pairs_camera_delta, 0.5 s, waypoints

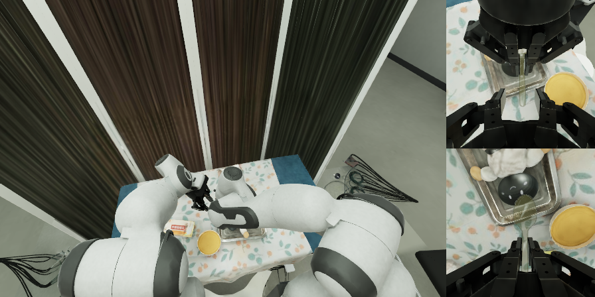R -13 294 977, -14 63 76, -24 72 -65, 8. L -69 263 970, 52 67 53, -25 72 -65, 40. Camera 1092, -3 -67 -74

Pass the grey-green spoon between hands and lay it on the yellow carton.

R: position x=+0 y=+0 z=-1 rotation rx=-0.2 ry=+0.6 rz=+0.2 grip=-8 | L: position x=+11 y=+19 z=+9 rotation rx=+0.6 ry=+0.2 rz=+0.3 grip=-1
